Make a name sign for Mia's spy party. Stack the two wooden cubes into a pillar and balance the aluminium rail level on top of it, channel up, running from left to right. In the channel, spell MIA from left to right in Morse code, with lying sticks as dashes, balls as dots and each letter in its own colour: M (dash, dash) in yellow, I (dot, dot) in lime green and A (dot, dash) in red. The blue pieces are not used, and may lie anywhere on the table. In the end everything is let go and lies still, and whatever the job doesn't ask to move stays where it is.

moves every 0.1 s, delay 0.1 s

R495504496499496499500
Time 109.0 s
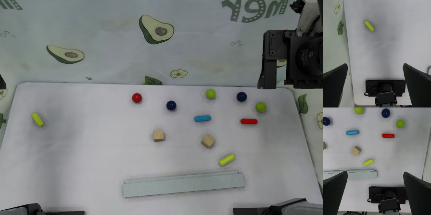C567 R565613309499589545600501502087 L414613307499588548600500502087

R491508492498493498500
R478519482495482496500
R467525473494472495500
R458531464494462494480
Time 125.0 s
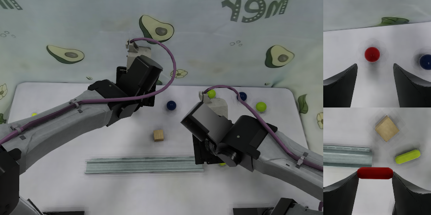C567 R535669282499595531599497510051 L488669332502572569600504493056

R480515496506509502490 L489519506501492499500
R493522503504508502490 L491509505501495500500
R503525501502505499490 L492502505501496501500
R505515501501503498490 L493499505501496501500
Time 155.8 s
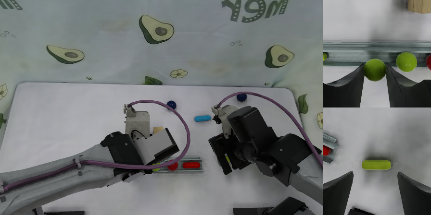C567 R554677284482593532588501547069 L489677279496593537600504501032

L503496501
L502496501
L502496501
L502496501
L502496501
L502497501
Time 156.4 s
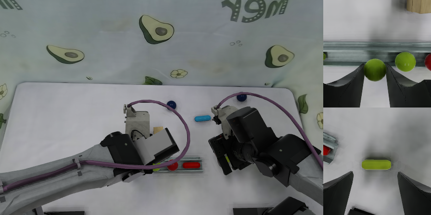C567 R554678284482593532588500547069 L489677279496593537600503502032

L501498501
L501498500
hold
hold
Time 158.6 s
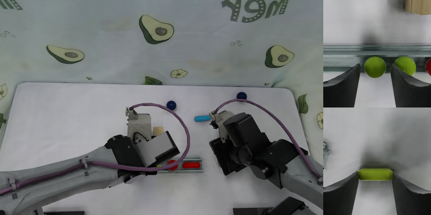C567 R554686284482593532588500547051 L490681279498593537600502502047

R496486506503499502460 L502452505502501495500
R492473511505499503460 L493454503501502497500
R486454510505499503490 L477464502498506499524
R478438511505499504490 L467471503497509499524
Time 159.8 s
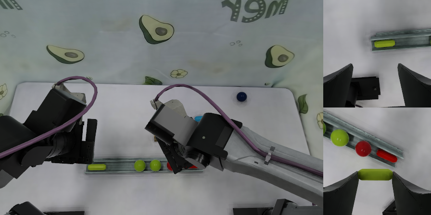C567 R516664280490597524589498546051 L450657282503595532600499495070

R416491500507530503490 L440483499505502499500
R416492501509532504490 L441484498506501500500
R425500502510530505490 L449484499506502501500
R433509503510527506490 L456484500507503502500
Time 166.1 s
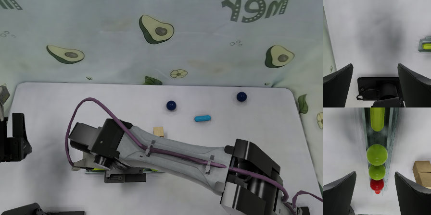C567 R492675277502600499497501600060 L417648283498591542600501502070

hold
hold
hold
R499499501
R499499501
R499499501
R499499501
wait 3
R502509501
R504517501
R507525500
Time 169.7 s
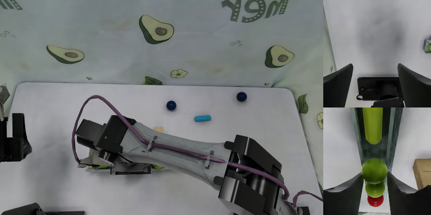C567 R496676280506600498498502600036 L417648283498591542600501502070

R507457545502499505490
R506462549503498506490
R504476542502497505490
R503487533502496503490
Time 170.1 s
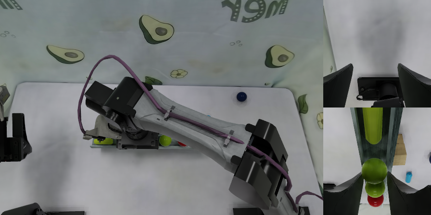C567 R501665294504600498501502600036 L417648283498591542600501502070

R500495521501496502490
R497497512502497502490
R495493507502497503490
R496491505502498503490
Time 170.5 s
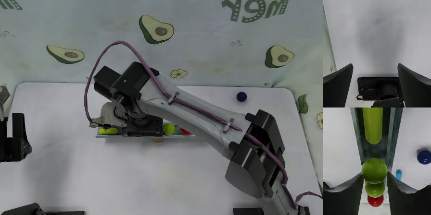C567 R503666300505600497500503600036 L417648283498591542600501502070

R495491504502499503490
R495491504502499503490
R495490504502499503490
R495490504502500503490
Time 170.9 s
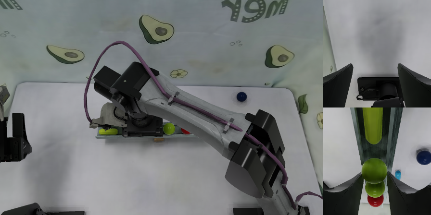C567 R503666300505600497498503600036 L417648283498591542600501502070

R495491503502500503490
R497493502
R499495501
R499495501
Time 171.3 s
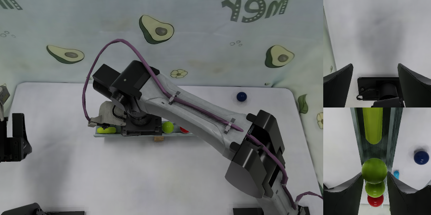C567 R502665301503600498498502600036 L417648283498591542600501502070

R499496501
R500497500
R500498500
R500498500
R500498500
R500498500
R500498500
R500498500
R500498500
R500498500
R500498500
R501504500503500500490
R501511500506500501490
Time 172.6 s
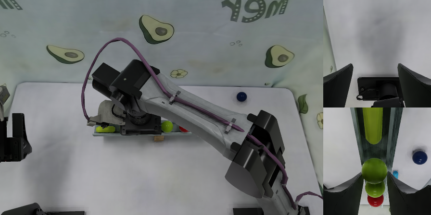C567 R501665301502600499498501600036 L417648283498591542600501502070

R504515498505500500490
R508516495503500497490
R506511494501500497490
R504507494
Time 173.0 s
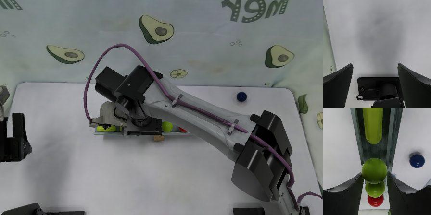C567 R502668302500600503498497600036 L417648283498591542600501502070

R503503495
R503503495
R502503495
R502503495
R502503495
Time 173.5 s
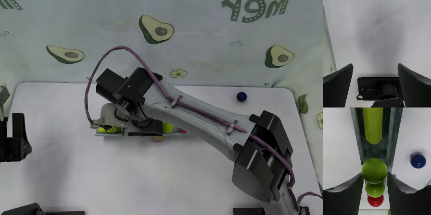C567 R502669302501600504498496600036 L417648283498591542600501502070

R501502497
hold
hold
R501501500500501499533
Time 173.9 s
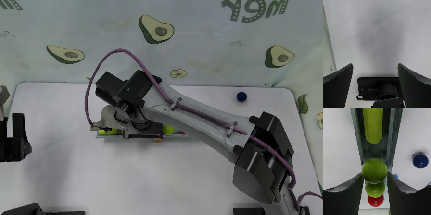C567 R502669301501600504498496600036 L417648283498591542600501502070

R500501500500500499533
R500501500500500500528
hold
R496491501500500502500
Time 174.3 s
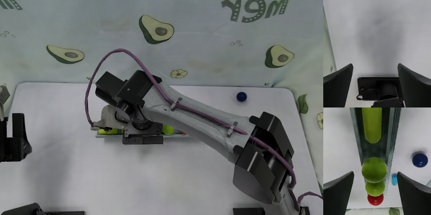C567 R502669301502600505498495600068 L417648283498591542600501502070

R493482504501500503500
R496466503501500505500
R500455501501500507500
R515456493498499512500
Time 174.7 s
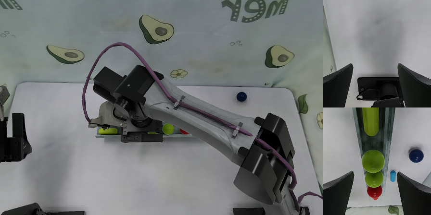C567 R502663301500600506498494600068 L417648283498591542600501502070

R525459488496499518500
R538472481492498521500
R541485479491497522500
R530496480491496517500
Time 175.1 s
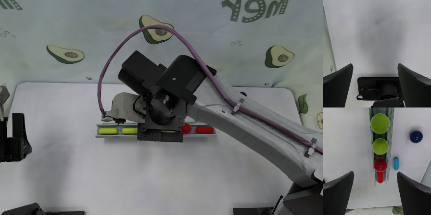C567 R510650298485599507501493600068 L417648283498591542600501502070

R517500483492495513500
R504504490494495508500
R500507494495496504500
R498507498496497502500
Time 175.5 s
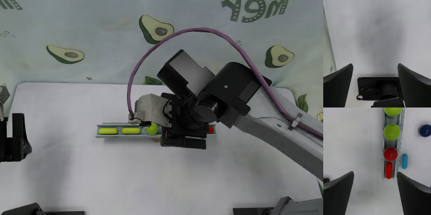C567 R519647292469595502500498600068 L417648283498591542600501502070

R498506500497498502500
R499505500497498501500
R499505500497498501500
R499505500497498501500
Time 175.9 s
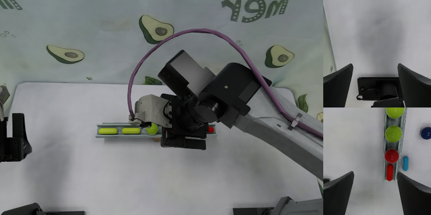C567 R519647292468595501499499600068 L417648283498591542600501502070

R499505500
R499504500
R499504500
R500504500
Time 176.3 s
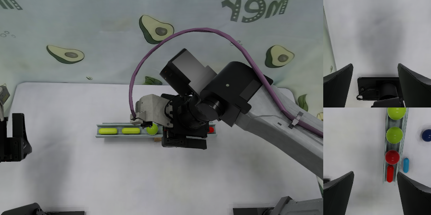C567 R519647292466594499498500600068 L417648283498591542600501502070

R500503501
R500503501
hold
hold
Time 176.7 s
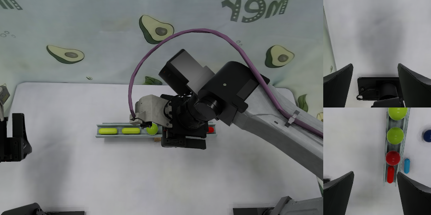C567 R519648292467594498497502600068 L417648283498591542600501502070

hold
hold
hold
hold
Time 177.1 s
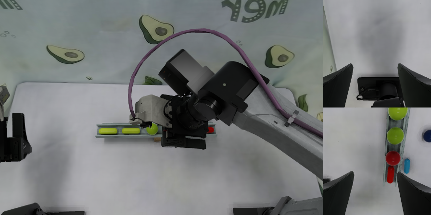C567 R519648292467594498497502600068 L417648283498591542600501502070

hold
hold
hold
hold
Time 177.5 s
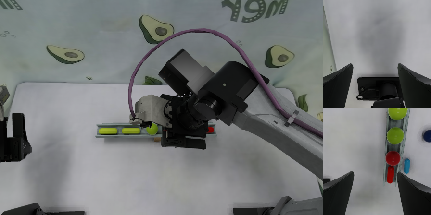C567 R519648292467594498497502600068 L417648283498591542600501502070

hold
hold
hold
hold
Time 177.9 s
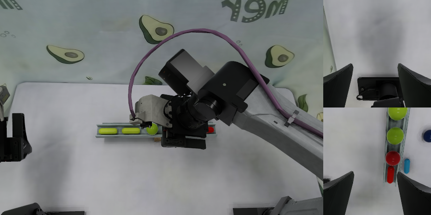C567 R519648292467594498497502600068 L417648283498591542600501502070

done
